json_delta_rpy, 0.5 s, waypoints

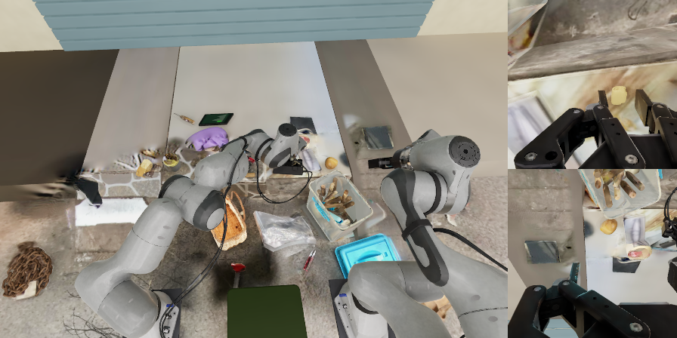R 349 -437 396, 48 2 -88, 0 100 2, 87. L 581 -179 23, 10 -9 -99, 17 98 -8, 34. Camera -138 12 1178, 54 -2 -84, -5 -100 -1

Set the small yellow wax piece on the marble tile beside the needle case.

{"left": {"position": {"x": -1.3, "y": -0.2, "z": 46.7}, "rotation": {"roll": 0.2, "pitch": 0.2, "yaw": 0.0}}}
